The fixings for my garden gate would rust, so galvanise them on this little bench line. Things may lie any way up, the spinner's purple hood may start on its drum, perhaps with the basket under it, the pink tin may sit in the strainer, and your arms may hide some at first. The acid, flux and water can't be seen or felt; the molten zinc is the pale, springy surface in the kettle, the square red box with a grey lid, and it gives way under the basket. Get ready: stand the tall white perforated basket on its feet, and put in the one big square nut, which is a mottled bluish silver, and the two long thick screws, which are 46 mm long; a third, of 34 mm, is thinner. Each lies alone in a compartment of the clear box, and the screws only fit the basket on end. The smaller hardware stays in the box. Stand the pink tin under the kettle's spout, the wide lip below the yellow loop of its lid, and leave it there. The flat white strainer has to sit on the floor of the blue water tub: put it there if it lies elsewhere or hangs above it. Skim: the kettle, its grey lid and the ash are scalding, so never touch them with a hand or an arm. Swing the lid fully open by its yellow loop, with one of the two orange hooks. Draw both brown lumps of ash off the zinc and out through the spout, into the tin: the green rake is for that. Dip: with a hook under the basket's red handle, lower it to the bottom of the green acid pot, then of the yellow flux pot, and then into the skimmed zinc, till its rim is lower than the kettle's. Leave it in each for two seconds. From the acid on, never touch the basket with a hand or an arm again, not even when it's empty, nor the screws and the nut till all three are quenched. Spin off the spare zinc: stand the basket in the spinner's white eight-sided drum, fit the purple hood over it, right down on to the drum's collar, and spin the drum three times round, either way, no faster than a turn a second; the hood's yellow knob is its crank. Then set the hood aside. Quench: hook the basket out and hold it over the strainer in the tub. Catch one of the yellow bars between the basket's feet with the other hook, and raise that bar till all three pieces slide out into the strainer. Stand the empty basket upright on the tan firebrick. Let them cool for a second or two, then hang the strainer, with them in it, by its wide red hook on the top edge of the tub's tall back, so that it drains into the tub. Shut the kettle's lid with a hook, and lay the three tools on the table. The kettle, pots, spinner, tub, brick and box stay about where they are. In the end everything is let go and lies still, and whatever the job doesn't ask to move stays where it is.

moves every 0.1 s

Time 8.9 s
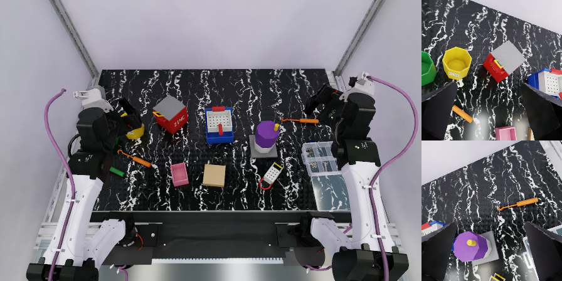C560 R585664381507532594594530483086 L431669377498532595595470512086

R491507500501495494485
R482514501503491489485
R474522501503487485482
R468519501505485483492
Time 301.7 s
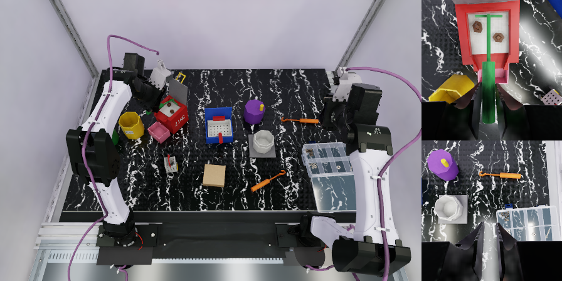C560 R586668373499558581600500501011 L448700405533585541575503434016

L499509502498500500490
L499510502498500500490
L500508502
L500506502
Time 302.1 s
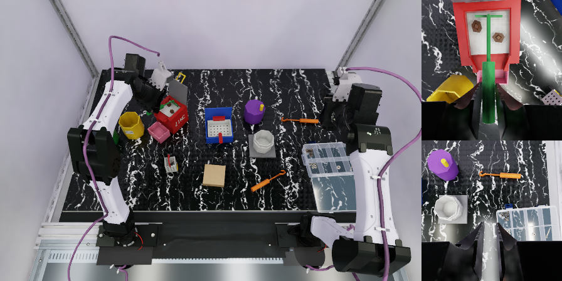C560 R586668373499558581600500501011 L448702406533586540575502434016

L500504502
L500502501
L500501501
L500501501
L500501502
L500501501
hold
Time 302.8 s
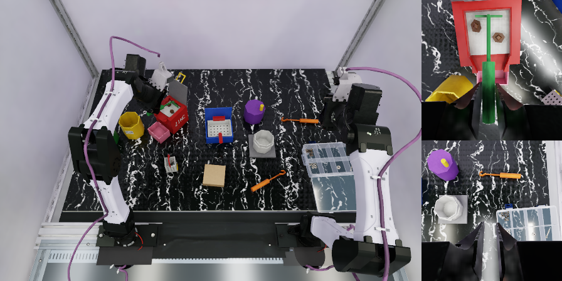C560 R586668373499558581600500501011 L448703406533586539575501434016

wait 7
L497499503501499500490
L495500504
L493501504
L492502503501498500490
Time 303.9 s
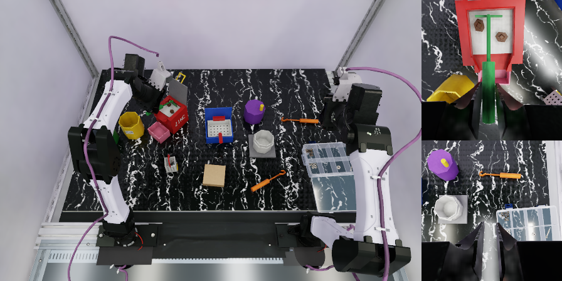C560 R586668373499558581600500501011 L447703406533586539576501435016

L493499498
L495497494
L496498490
L496498487500499500490
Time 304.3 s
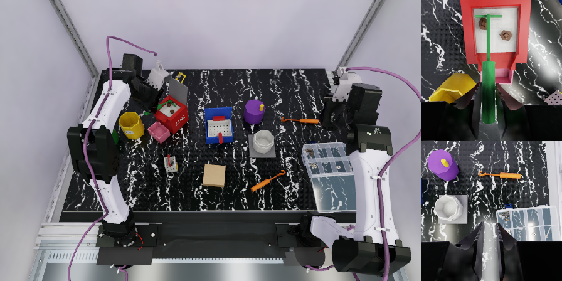C560 R586668373499558581600500501011 L446703407532586540576501435016

L496498484
L496495483
L495494483
L494493484501499500490
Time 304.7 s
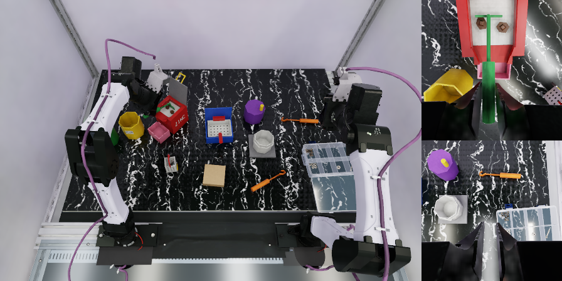C560 R586668373499558581600500501011 L445703403532586539577501436016

L495495487
L495495487
L494497486500499501490
L495497486
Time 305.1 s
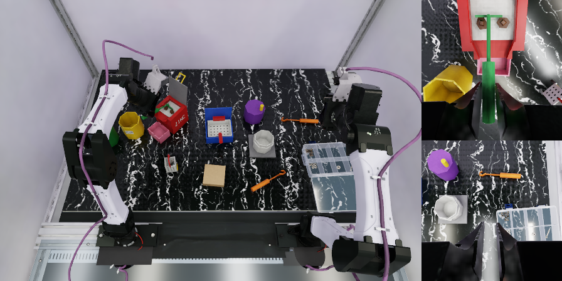C560 R586668373499558581600500501011 L444703402532586539577501437016

L496497488
L497499489
L497500490
L497499491
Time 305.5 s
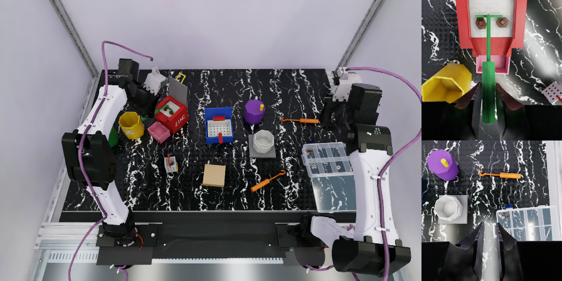C560 R586668373499558581600500501011 L443703401531587539577500437016

L498498492
L498497492
L498497492
L498497494
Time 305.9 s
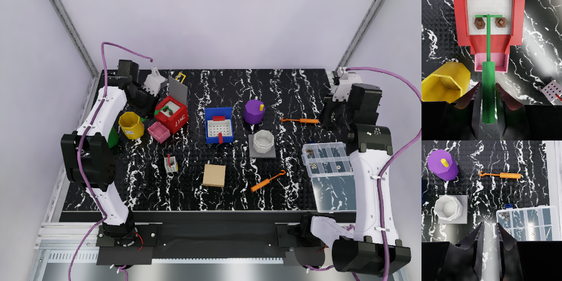C560 R586668373499558581600500501011 L443703399531586539577501437016

L498497497
hold
L498502500
L498502500
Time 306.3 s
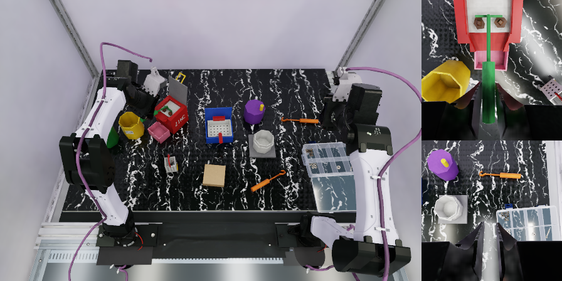C560 R586668373499558581600500501011 L443702399531586540578501437016

L499502501
hold
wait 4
L498501497499500500490
L496500493498499500490
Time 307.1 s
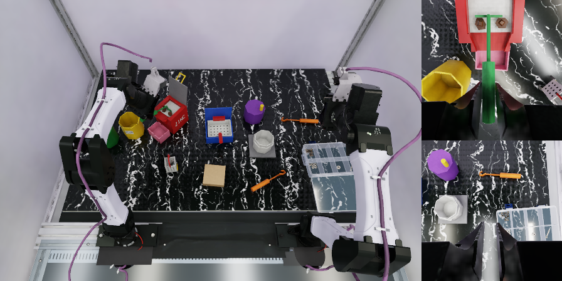C560 R586668373499558581600500501011 L443702399531586540578502437016

L494501490
L493499487
L494498486499498500490
L494497487
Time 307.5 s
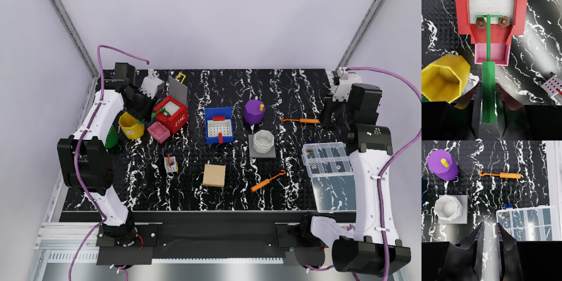C560 R586668373499558581600500501011 L441703396530587540579501439016

L496497489
L495499490499499499490
L495500491
L495500491499499500490
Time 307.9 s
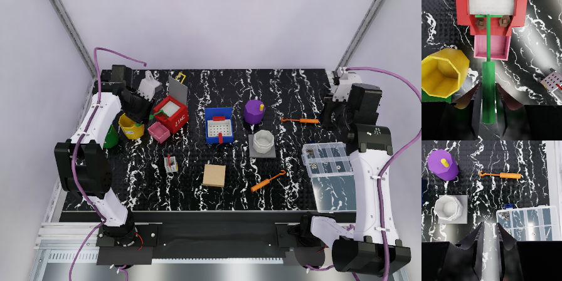C560 R586668373499558581600500501011 L439703394529587540580501440016

L498499493
L501498495
L502498496
L502499496
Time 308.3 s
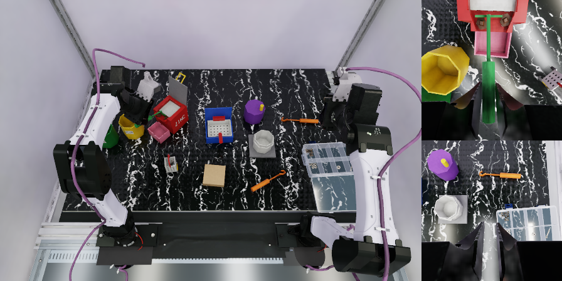C560 R586668373499558581600500501011 L438703393529587540580501440016

L502499497
L502498497
L502499497
L502499497
L502499497
L501500497
L501501498
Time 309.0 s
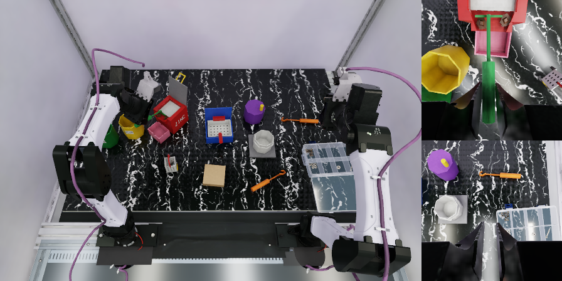C560 R586668373499558581600500501011 L438702393529587541580501440016

L501501498
L501501498
L501501498
L500501498
L501501498
L501501498
L501501498
L500501498
L500501498
L501501498
L501501498
L501501498
hold
L501501498
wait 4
L503497503
L505493507500500498490
L509492510
L512492512501502498490
L515497511501503498490
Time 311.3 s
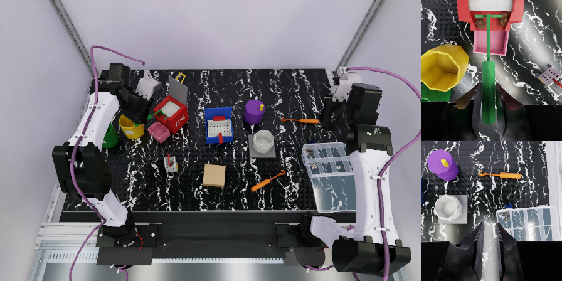C560 R586668373499558581600500501011 L439700392529587539580501440016

L516499512501503499490
L514503507
L511506505500502499490
L505505508
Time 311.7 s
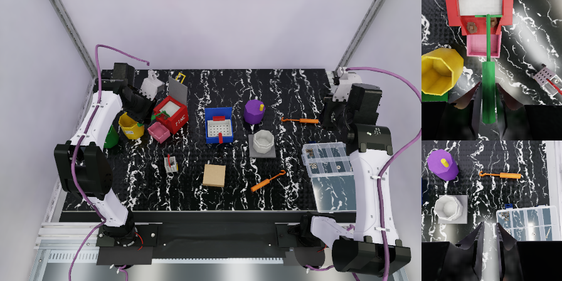C560 R586668373499558581600500501011 L442700392531588537578499437016

L502507507501499500490
L501509506500499500490
L499511505499498500490
L499511505
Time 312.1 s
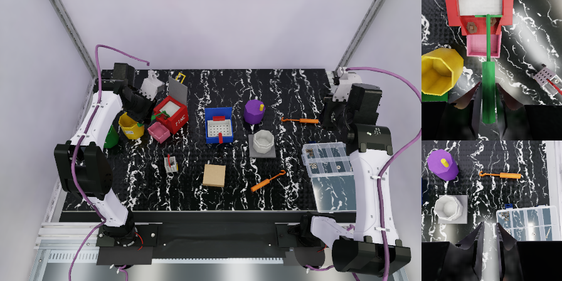C560 R586668373499558581600500501011 L442700392531588537578499437016

L499509506500498500490
L498507508501499500490
L498506507
L499506507
L500506507
L500506507
L500506507
L500506507
L500506507
L500505507
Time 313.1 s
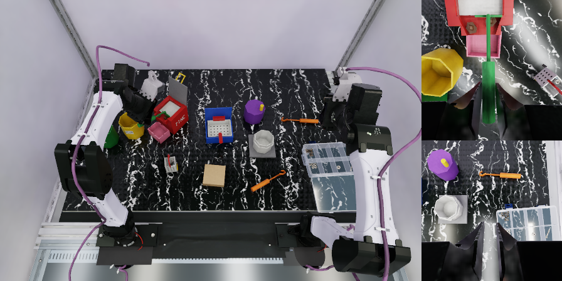C560 R586668373499558581600500501011 L442701392531588537578499437016

L500504507
L499501506
L499501504
L499499503
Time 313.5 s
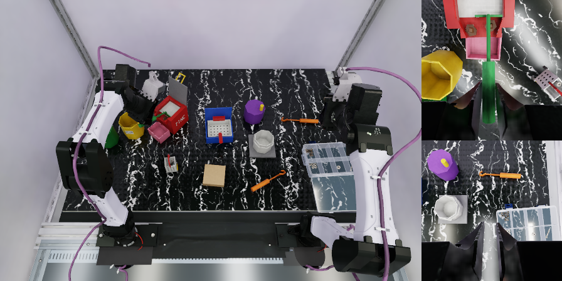C560 R586668373499558581600500501011 L442703393531588536578498437016

L498497503
L498497503
L498497502
L499497502
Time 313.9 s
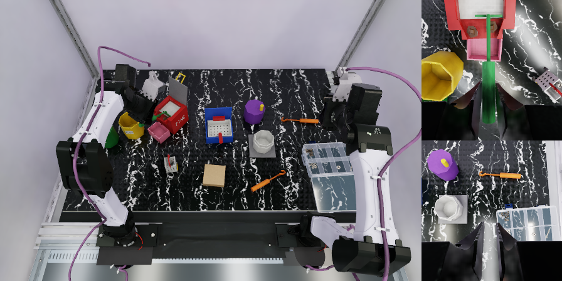C560 R586668373499558581600500501011 L442702393531587537578499437016

L498497501
L498498500
L498498500
L498498500
L499498500
L499498500
L499498500
L499498500
L499498500
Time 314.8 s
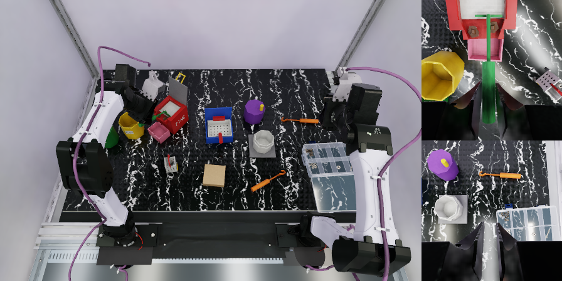C560 R586668373499558581600500501011 L442702393531588537578499437016

L500498500
L500498500
L497497500501497500490
L494496500501495500490
L493496500502494500490
L492498498501495500490
L493500496500496500490
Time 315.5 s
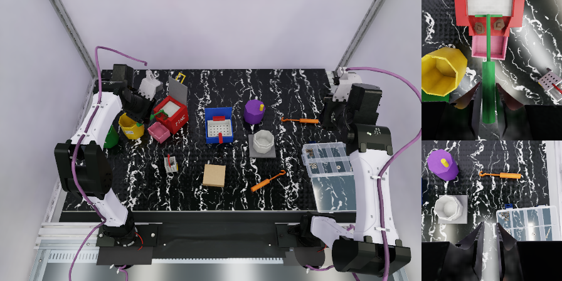C560 R586668373499558581600500501011 L440702393529587539580500441016

L497501496499499499490
L500501497
L502501498
L502501498
L502501498
L502501498
L502501498
L502501498
L502501498
L502501498
L502500498
L502500498
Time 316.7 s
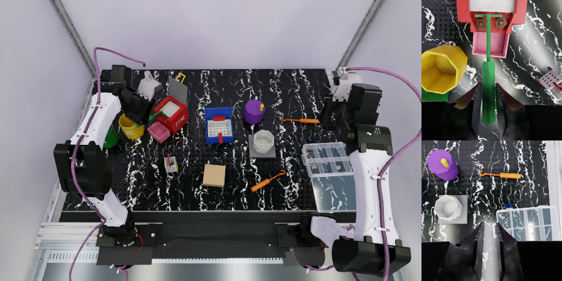C560 R586668373499558581600500501011 L439702393528588539581500442016

L502499499
L502499499
hold
hold
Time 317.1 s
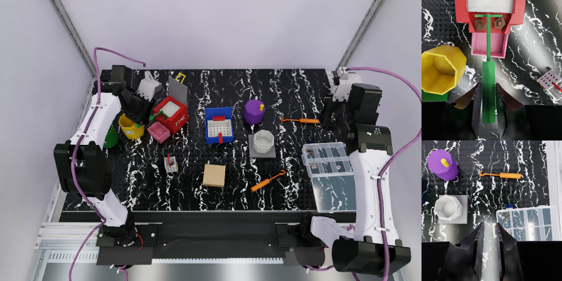C560 R586668373499558581600500501011 L440702393529587539581499441016

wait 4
L499500496
L497501493500500501490
L495501491
L494501490499499501490
L492501491
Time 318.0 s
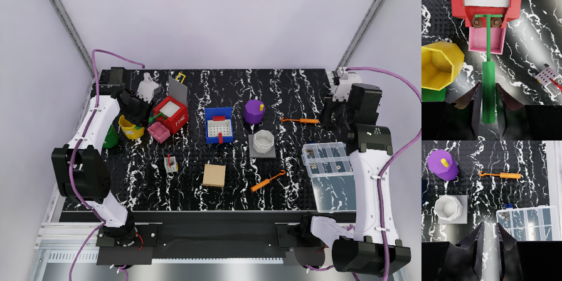C560 R586668373499558581600500501011 L439701390529587539581499442016

L491502491499498501490
L490502490499498501490
L491500490500498501490
L491496490502498501490
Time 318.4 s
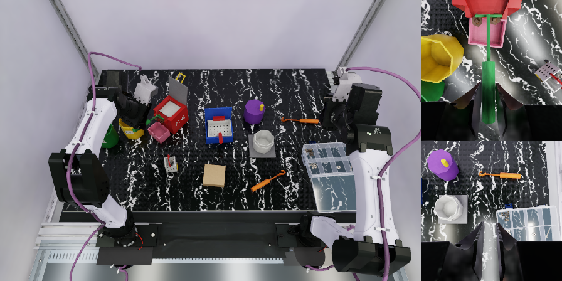C560 R586668373499558581600500501011 L437701387528587540582499443016

L492493491503498501490
L494487493505499501490
L496483496506499501490
L497488499504499501490
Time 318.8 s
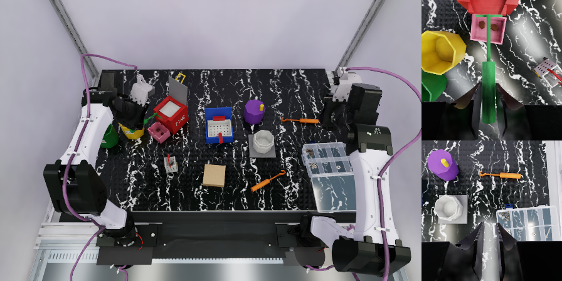C560 R586668373499558581600500501011 L437696385528585545583503444016

L497495500
L497502501
L497504501
L497504502
L497504502
L497503502
L497503502
L497503502
L497503502
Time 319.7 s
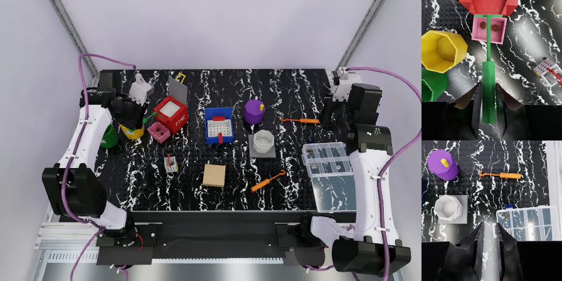C560 R586668373499558581600500501011 L436695384528584546583503444016

L498503501
L499501501
hold
hold
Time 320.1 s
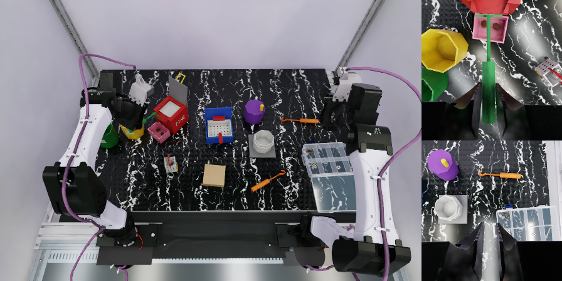C560 R586668373499558581600500501011 L436696384527585546583503445016

hold
hold
L496498496503508496490
L492497492505515492490
L488497487507521489490
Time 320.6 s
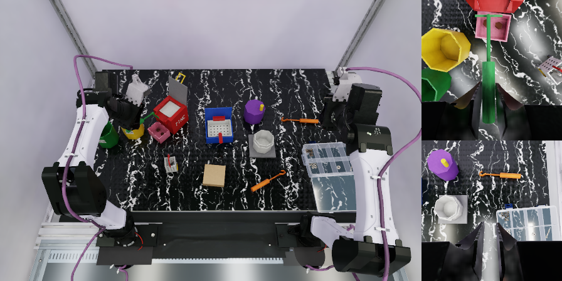C560 R586668373499558581600500501011 L432696384530584546582502442016

L491497483509525486490
L491504483515524486490
L489511485520521487490
L491513488521517489490
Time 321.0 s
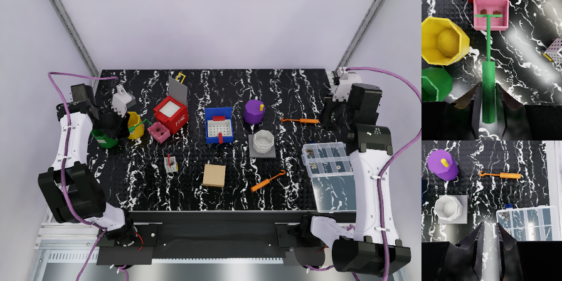C560 R586668373499558581600500501011 L425701379543578546574498433016

L494514493522514491490
L498515496524512492490
L498520493523510493490
L498524491521508493490
